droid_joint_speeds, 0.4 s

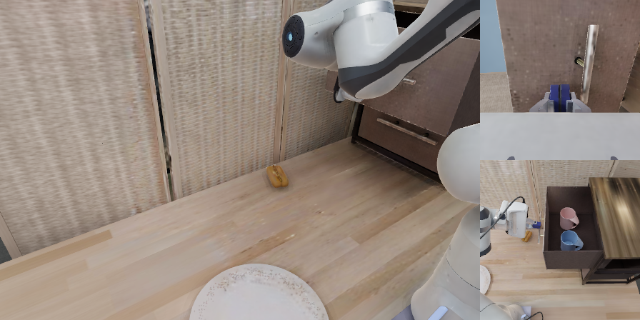R joints -31 -30 35 -154 -65 109 77, 366 -158 388, 1 -97 -25, -4 25 -97, 0. Camera -80 513 567, 72 -46 -52, -53 -85 0

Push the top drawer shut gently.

[-0.02, 0.00, 0.01, 0.00, 0.00, 0.01, 0.01, 1.00]
